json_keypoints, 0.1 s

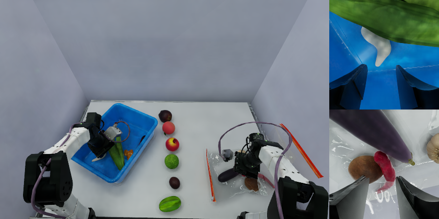R 240 -384 67, 11 5 -99, 95 -30 9, 41. L 330 345 69, 24 -2 -97, -70 -70 -16, 47. Camera -81 -7 864, 66 2 -75, 2 -100 -1
{"right": {"points": [226.6, -390.0, 186.3, 211.2, -375.0, 64.4, 269.3, -393.1, 70.2]}, "left": {"points": [300.5, 347.4, 185.0, 306.3, 321.1, 63.3, 353.0, 368.1, 73.9]}}

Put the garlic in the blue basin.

{"right": {"points": [225.0, -392.4, 203.3, 220.0, -359.2, 79.5, 294.2, -407.9, 96.5]}, "left": {"points": [300.5, 347.3, 184.8, 305.6, 320.4, 63.1, 353.3, 368.2, 73.7]}}
